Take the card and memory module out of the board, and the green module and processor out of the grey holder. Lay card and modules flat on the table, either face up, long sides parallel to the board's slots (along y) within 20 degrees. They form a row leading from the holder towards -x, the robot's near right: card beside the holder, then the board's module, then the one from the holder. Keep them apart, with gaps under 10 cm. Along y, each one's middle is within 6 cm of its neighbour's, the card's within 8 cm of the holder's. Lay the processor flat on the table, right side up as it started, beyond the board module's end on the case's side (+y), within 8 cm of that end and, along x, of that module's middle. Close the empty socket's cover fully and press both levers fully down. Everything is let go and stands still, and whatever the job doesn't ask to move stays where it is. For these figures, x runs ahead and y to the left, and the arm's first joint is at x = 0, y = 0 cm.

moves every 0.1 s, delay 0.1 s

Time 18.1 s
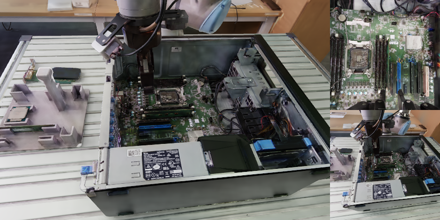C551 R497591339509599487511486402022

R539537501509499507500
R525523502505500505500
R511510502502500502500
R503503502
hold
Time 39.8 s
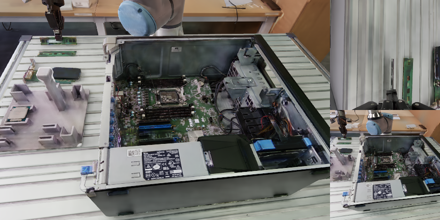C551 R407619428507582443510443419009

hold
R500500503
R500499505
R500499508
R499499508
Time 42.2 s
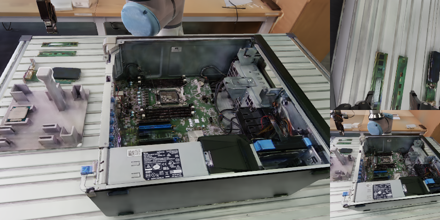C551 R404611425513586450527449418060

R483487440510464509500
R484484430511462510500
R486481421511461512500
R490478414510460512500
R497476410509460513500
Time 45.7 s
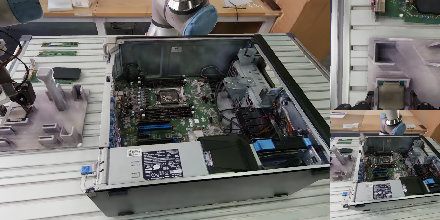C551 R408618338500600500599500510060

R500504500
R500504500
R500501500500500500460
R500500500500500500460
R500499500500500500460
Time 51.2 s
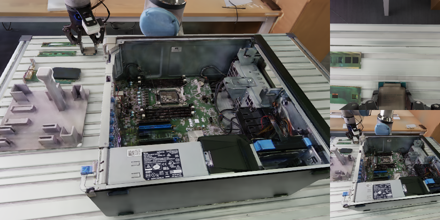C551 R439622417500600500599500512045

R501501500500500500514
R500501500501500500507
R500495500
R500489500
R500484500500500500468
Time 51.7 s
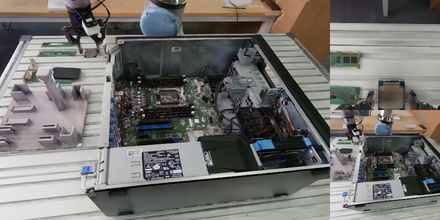C551 R439622416501600500599499512059

R500484500500500501468
R499490500500500501470
R499495500500500500487
hold
hold
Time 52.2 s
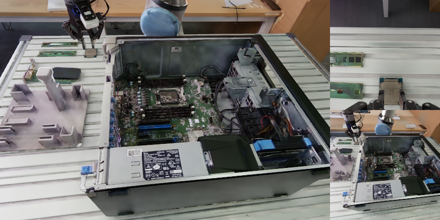C551 R439617417500600500599500512026

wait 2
R499497498
R495487493
R491472485
R488456476
R491443469
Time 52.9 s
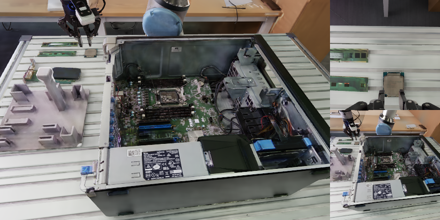C551 R437611413501600500599499512026

R497431463
R506422460
R517417459
R526417463
R533423468
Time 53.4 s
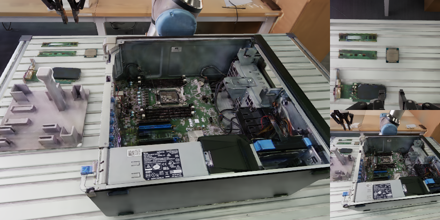C551 R439578396501600500599499512026

R535433476
R532448483
R522467491
R510486496
R502497499
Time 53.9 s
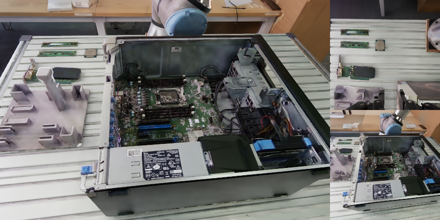C551 R452554387501600500599499512026

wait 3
R502501497
R506506490
R513514479
R522523469
R531529461
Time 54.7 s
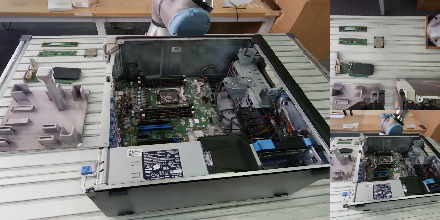C551 R455556383500600500599500512026

R541535457
R552539455
R563543457
R572544461
R578545469
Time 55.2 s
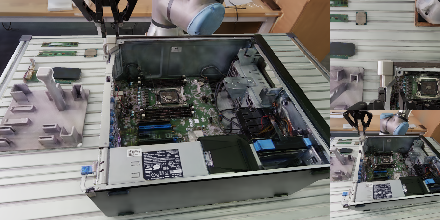C551 R477573363500600500599500512026

R582544478
R583543489
R581540498
R574536506
R565530511
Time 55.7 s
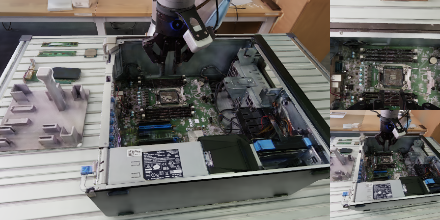C551 R513592356500600500599500512026

R553525514
R539519513
R523512509
R510505505
R503502502
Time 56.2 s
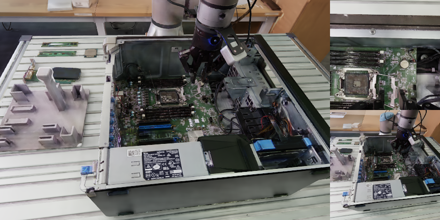C551 R532601361500600500599500512026

hold
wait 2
R500505501
R500509500
R500512500
R501513500
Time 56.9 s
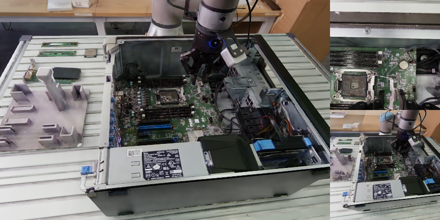C551 R533603361500600500599500512026

R501513501
R501513500
R500512500
R500513500
R500509501
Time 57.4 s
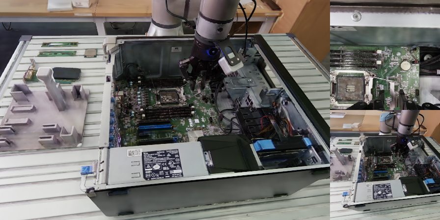C551 R533609361500600500599500512026

R500506500
R498497500
R495493499
R492488499
R491488498
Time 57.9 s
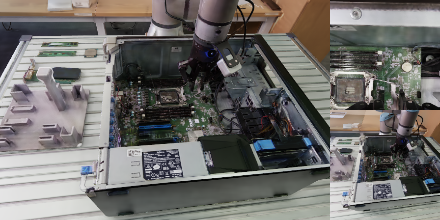C551 R532609361500600501599499512026

R491488498
R490489498
R489490498
R488491498
R488492498
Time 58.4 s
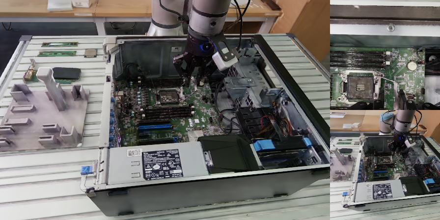C551 R528605361501600501599499512026

R487493497
R486495497
R486497497
R486498498
R486498498
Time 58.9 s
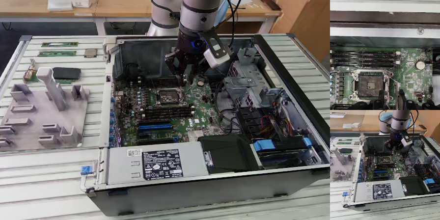C551 R523603360501600501599499512026

R485499498
R486501498
R486503498
R487505498
R487506499
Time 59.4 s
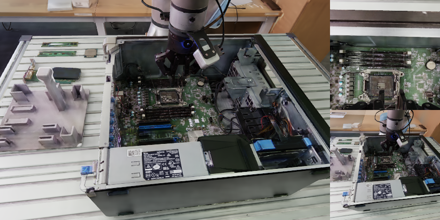C551 R517603359501600500599499512026

R488507499
R488507499
R488508499
R488508499
R488509499
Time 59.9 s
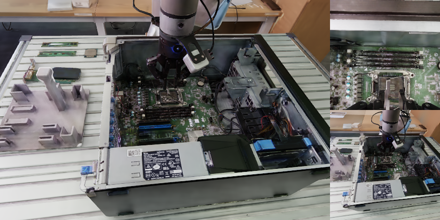C551 R512606358501600500599499512026

R489508499
R490508499
R493506500
R493505499
R492504500
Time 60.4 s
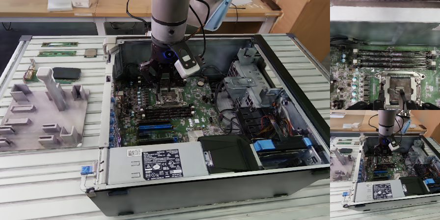C551 R508609358501600500599499512026

R491503499
R494502500
R495497500500500501474
R494493500500500501474
R494489501500500500476
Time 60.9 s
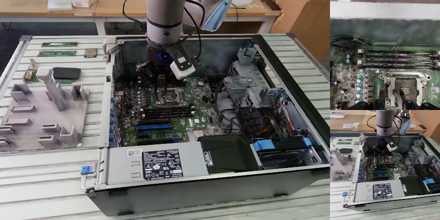C551 R505610358500600500599499512024

R494488500499500500494
R495487500
R495488500
R497492500
R498496500
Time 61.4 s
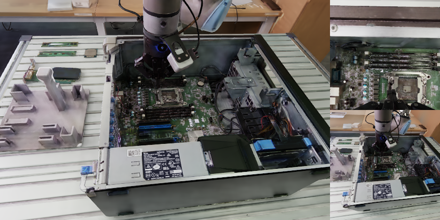C551 R503605358500600500599500512000

hold
hold
R494498500503500500500
R489498500505500501500
R484498500506500501500
R484498501506500501500
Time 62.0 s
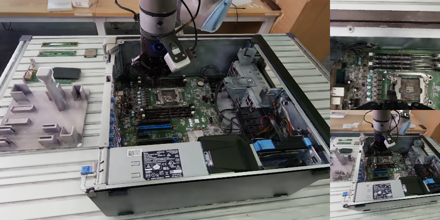C551 R501604358500600504599500512000

R484498501506500500500
R485498501507500501500
R486498503506500501500
R486497505506500501500
R491497510506500500500
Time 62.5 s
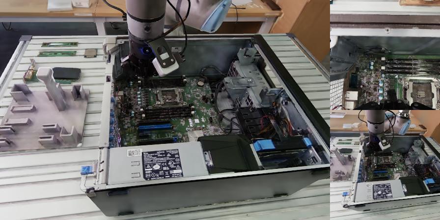C551 R494603359498599513599500512000

R494498513507500501500
R498498515507500501500
R499498515506500501500
R504498513506500501500
R507498512506500501500
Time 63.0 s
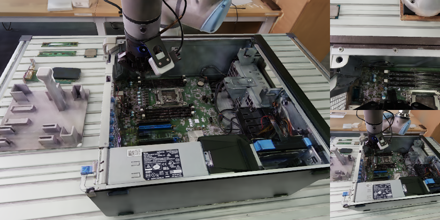C551 R492602365497597523599500512000

R512498508505500501500
R514498504
R516499501
R516499501
R516500502501500500500
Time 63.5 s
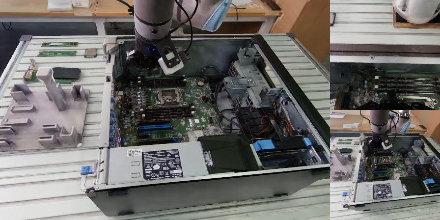C551 R498602368496596528599500512000

R516501503
R516503503502500500500
R516504502
R516506503
R515507502502500500500
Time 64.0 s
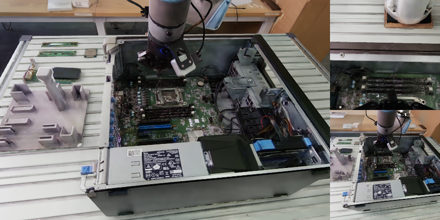C551 R505603369496595530599500512000

R514509502
R513510502
R512511502
R511512502501500500500
R510513501
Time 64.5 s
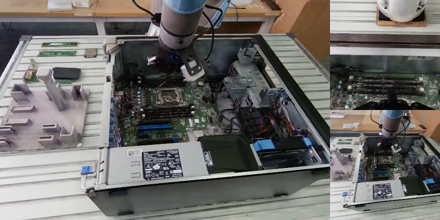C551 R510606369496595531599500512000

R508513501502500500500
R506509501
R504509502
R504509501
R504511501501500500500
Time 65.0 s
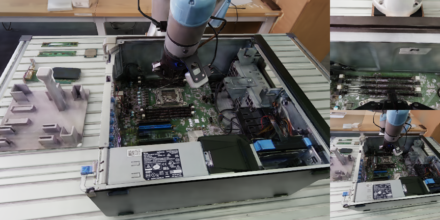C551 R514611370496594533599500512000

R505509501
R505507502
R505505502
R503505501
R502505501
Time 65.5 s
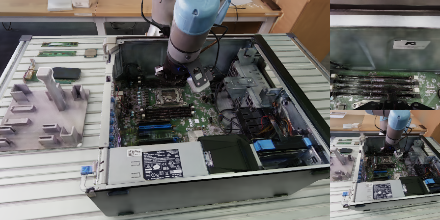C551 R515614370496594534599500512000

R501503500
R501501500
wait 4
R500495500
R500489500
R499484500
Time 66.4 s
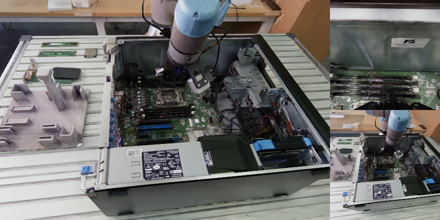C551 R516615370496594534599500512000

R499484500
R500490500
R500496500
hold
hold
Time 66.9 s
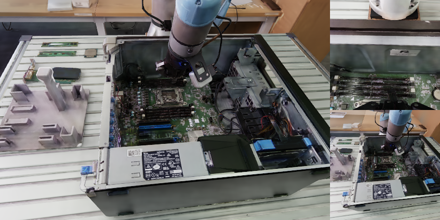C551 R516610370496594534599500512000

R499499495497500499500
R499498481489501498500
R497494465478501496500
R495487453469501495500
R492479450466500496500
R491476456470499498500
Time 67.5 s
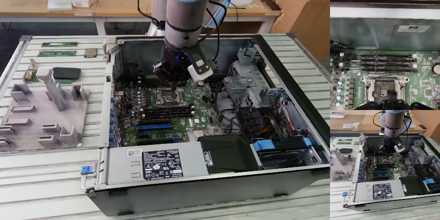C551 R515607357501600506599498512000

R493481470480499500500
R496491487491499500500
R499498497
hold
hold
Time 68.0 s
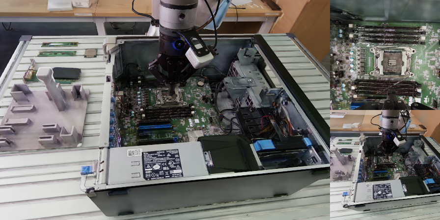C551 R513601347502599483599500513000

hold
R500505501
R500511501
R497514500
R495514499
R492512499
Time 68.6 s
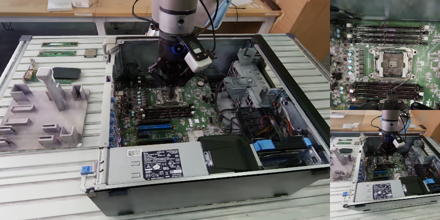C551 R512605348502599483599500513000

R492512499
R491512499
R492513499
R495509499
R496508500
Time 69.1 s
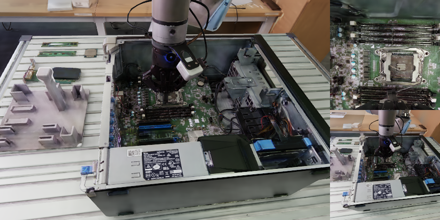C551 R509610347502599483599500513000

R497508500
R496510500
R498509499
R498509499
R499507499
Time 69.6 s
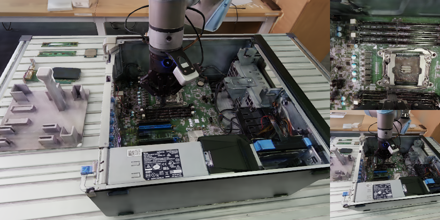C551 R507613347502599483599500513000

R499506500
R500505500
R500504500
hold
hold
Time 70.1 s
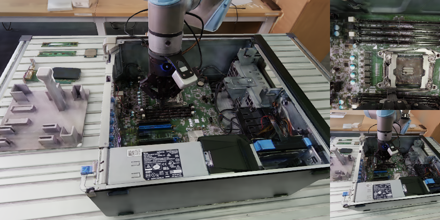C551 R507616347502599483599500513000

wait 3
R500494500
R500489500
R500484499500500500540
R500484499500500500540
R500489499499500500540
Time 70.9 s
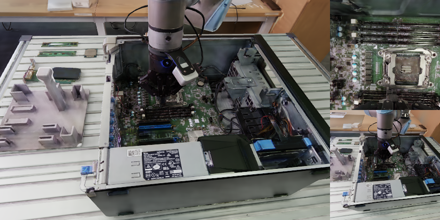C551 R507612347503599483599500513009

R500494500499500500540
R500499500500500500540
R499500500500500500540
R499500500500500500531
R500500500500500500518
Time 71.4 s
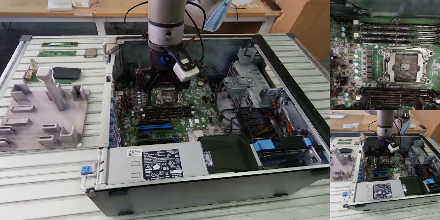C551 R507610347503598483599500513077

R500500500500501500505
hold
hold
hold
hold
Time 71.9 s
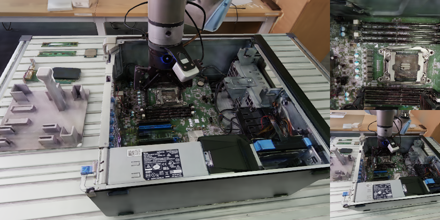C551 R507610346502598483599500512088

R500497499501500500500
R500487494502500500500
R500473487504500500500
R501458482506500501500
R504447482507500501500
R507439485508500501500
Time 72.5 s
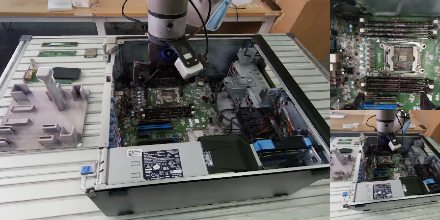C551 R507600342502599489599499512088

R510436490507500501500
R511439495507500502500
R510449500505500502500
R507466501503500501500
R503484501
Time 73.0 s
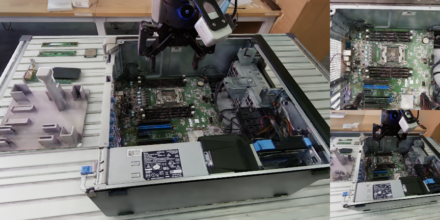C551 R512575340500600500599500513088

R501495499
hold
hold
hold
hold
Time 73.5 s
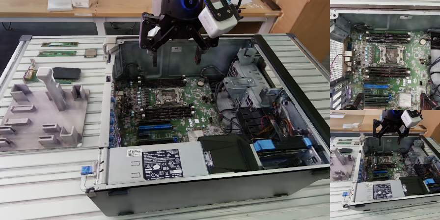C551 R512572340500600500599500513088

hold
hold
hold
hold
hold
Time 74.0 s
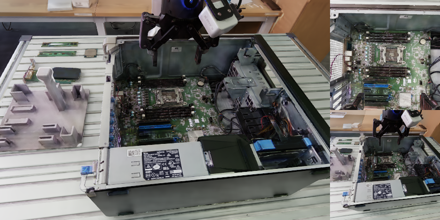C551 R512572340500600500599500512088

hold
hold
hold
hold
hold
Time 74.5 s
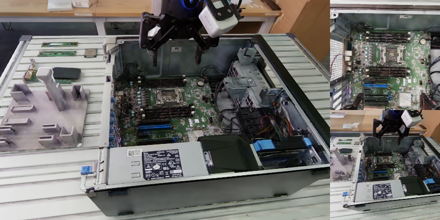C551 R512572340500600500599500512088

done
